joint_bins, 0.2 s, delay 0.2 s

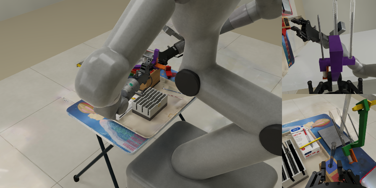R joints -15 38 -26 -83 13 -20 33, 307 -107 145, 44 80 -39, 89 -45 7, 23. L joints 1 59 65 -94 -96 13 -52, 179 61 257, 21 -98 0, -11 -3 99, 10. Camera -432 811 860, 53 -60 -61, -75 -66 0

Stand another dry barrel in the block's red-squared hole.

126 126 132 124 78 93 101 86 128 128 128 128 128 128 128 0
